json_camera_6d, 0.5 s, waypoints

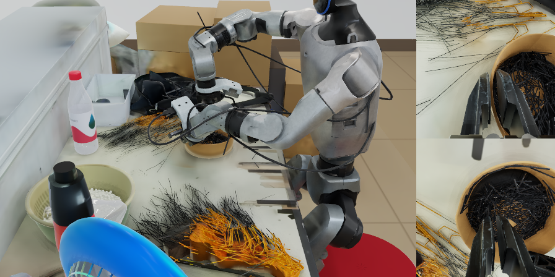R 10 -49 1209, 14 85 50, 12 49 -86, 4. L -62 -1 1175, -31 19 93, 86 -37 36, 6. Camera 612, 0 -87 -49
{"right": {"position": [0.010, -0.049, 1.209], "rotation": [0.984, -0.177, 0.033, 0.118, 0.492, -0.863], "gripper": 0.004}, "left": {"position": [-0.062, -0.001, 1.175], "rotation": [-0.413, -0.909, 0.050, 0.858, -0.370, 0.358], "gripper": 0.006}}

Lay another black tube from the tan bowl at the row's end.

{"right": {"position": [-0.002, -0.038, 1.219], "rotation": [0.987, -0.159, 0.032, 0.107, 0.488, -0.866], "gripper": 0.003}, "left": {"position": [-0.064, -0.001, 1.174], "rotation": [-0.415, -0.909, 0.048, 0.854, -0.371, 0.364], "gripper": 0.004}}
